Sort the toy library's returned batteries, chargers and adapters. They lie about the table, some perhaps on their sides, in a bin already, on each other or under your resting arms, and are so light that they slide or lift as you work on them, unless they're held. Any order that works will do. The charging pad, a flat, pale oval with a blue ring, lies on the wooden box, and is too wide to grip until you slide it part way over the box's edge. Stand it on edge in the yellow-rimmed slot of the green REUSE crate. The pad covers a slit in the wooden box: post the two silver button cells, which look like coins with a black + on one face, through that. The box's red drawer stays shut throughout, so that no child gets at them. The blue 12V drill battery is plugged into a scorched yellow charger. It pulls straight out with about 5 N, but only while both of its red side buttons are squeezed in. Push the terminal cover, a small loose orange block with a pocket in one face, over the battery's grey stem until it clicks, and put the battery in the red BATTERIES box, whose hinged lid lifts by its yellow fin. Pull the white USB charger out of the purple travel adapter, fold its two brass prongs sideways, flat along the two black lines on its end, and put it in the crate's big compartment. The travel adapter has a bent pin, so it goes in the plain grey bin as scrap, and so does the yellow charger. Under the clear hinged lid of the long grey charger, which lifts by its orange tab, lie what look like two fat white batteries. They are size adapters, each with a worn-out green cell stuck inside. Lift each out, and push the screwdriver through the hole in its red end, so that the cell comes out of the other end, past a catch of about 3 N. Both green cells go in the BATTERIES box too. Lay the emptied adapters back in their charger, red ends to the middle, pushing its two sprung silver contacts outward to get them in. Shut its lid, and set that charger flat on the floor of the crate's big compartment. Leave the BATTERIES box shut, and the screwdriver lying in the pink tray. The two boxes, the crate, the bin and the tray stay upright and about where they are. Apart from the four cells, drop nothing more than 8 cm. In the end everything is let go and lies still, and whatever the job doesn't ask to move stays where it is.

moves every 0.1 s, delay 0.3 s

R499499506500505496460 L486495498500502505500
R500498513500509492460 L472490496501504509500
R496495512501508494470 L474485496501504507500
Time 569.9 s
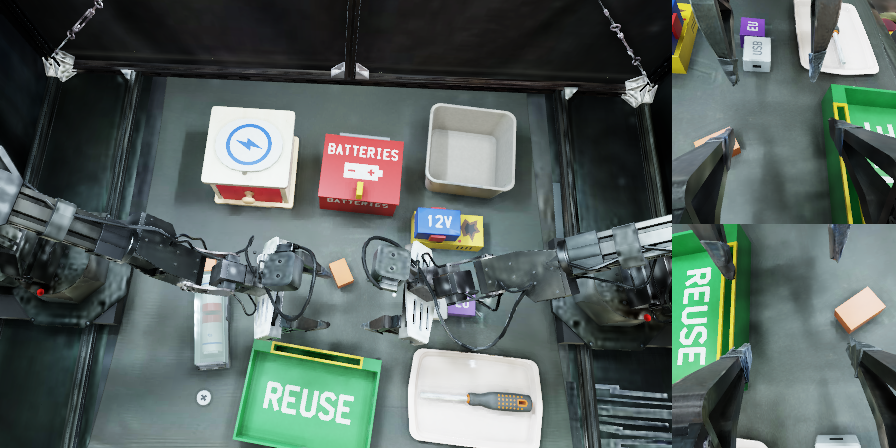C572 R517709288435575490514525596072 L500701288583553484490486401072

R495493512501509494489 L471483495501504507500
R494493512502510494500 L467483493502506509500
R494492514503511493500 L462481492502506510500
R494493509503507496500 L473487493501505507500
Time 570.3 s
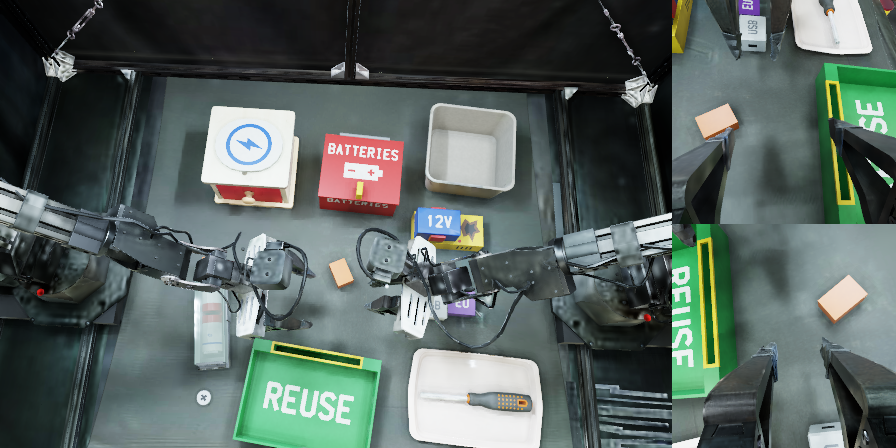C572 R518710292442581495525523594031 L492699288577561482488486402072

R494493508503507497500 L473487494502505507500
R494492509504509496500 L468486494503506509500
R493491510505510496500 L462483493503507510500
R494492505504507497500 L474487494502505506500
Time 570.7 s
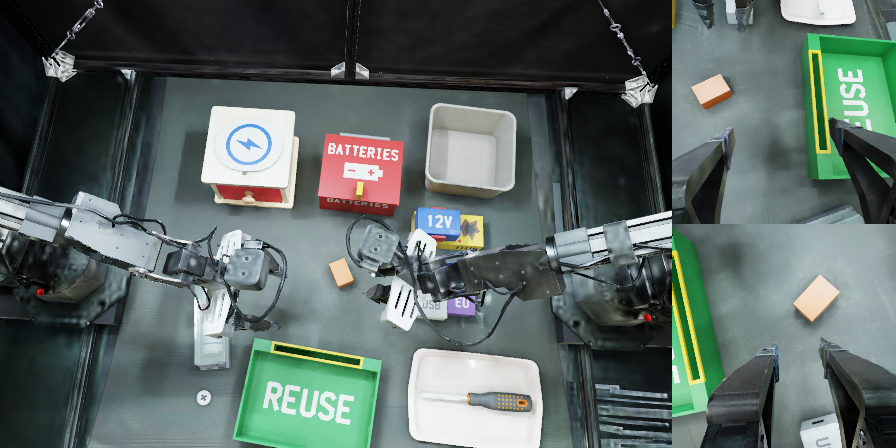C572 R519709296449586504538518591030 L482694287568570479484486402072

R494492504505507498500 L474487494502505507500
R494492505506509498500 L469485494503507508500
R494491507507510498500 L464482492504508510500
R494492504505506499500 L477484494503506506500
